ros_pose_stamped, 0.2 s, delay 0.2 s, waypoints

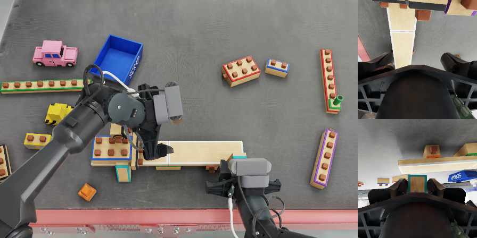R 259 -170 91, 84 7 -54, -3 100 9, 31. L 337 -6 144, 20 -46 -87, 98 11 16, 85. Camera -6 -4 840, 46 -5 -88, -4 -100 3
right_pose: {position: {x: 0.2586, y: -0.1703, z: 0.0910}, orientation: {x: 0.009, y: 0.877, z: 0.043, w: 0.479}}
right_gripper: {position: 0.0309}
left_pose: {position: {x: 0.3369, y: -0.0056, z: 0.1442}, orientation: {x: 0.659, y: 0.706, z: -0.106, w: 0.237}}
left_gripper: {position: 0.0852}

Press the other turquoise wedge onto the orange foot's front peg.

right_pose: {position: {x: 0.2637, y: -0.1683, z: 0.0881}, orientation: {x: -0.008, y: 0.872, z: 0.012, w: 0.489}}
right_gripper: {position: 0.0000}
left_pose: {position: {x: 0.3161, y: -0.0167, z: 0.1049}, orientation: {x: 0.696, y: 0.683, z: -0.140, w: 0.169}}
left_gripper: {position: 0.0858}
